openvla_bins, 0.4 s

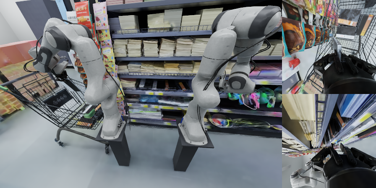R 535 -70 941, -62 -9 78, 29 90 33, 35. L -735 -131 1008, 12 56 82, -14 83 -54, 14. Camera 689, -6 -81 -58

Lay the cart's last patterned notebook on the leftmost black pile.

128 128 128 128 128 128 102 141 120 91 121 127 128 1
